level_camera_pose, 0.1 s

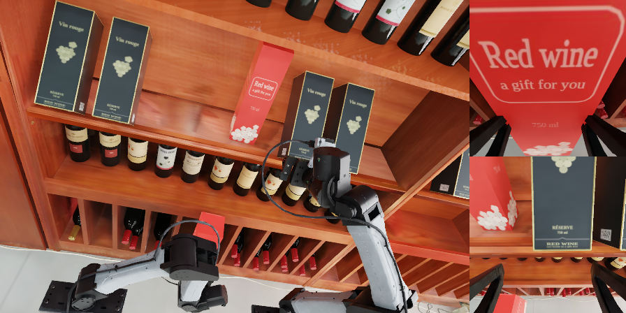R 342 523 565, 1 43 90, 100 -1 -1, 97. L 161 1037 507, 4 26 96, 100 3 -5, 77. Camera 1324, 19 68 71, 96 -27 0
R585631391501543590600499499097 L540759377504526596600503495077

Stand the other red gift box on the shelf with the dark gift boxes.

R585631391501543590600499499098 L535739377502522598600502498037
